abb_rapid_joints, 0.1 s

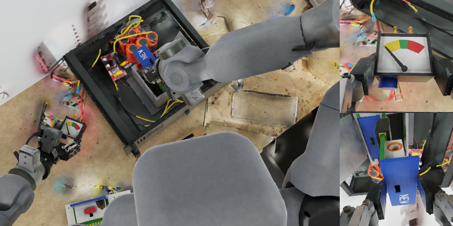R joints -118 -67 80 118 -27 9 -44, 449 7 236, 43 19 -88, -44 90 -3, 42. L joints 131 -12 -54 -123 -56 3 -1, 353 265 109, 64 -42 -64, -53 -84 2, 60. Camera 4 45 1293, 28 -5 -96, -19 -98 0
T_ROB_R: MoveAbsJ [-118.1,-67.0,80.2,118.1,-26.7,9.5,-43.6], vmax, fine, tool0;
T_ROB_R: g_MoveTo 41.6;
T_ROB_L: MoveAbsJ [131.2,-11.5,-54.1,-123.4,-56.2,2.8,-0.9], vmax, fine, tool0;
T_ROB_L: g_MoveTo 59.9;

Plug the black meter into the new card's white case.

T_ROB_R: g_MoveTo 0.0;
T_ROB_L: MoveAbsJ [130.0,-10.5,-61.6,-125.9,-56.4,8.1,6.6], vmax, fine, tool0;
T_ROB_L: g_MoveTo 19.4;
